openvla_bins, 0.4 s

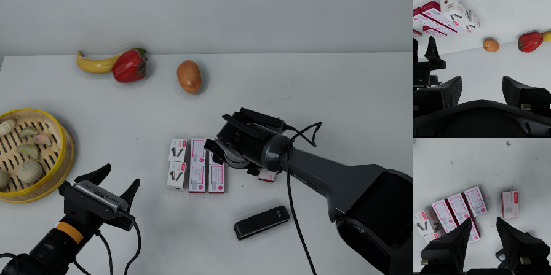R 72 53 829, 8 26 96, 94 31 -16, 50. L -161 76 692, 41 -59 70, -89 -42 17, 57. Camera 830, -3 -43 -90

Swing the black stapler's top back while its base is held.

131 144 114 114 135 162 129 165 136 140 120 137 165 143
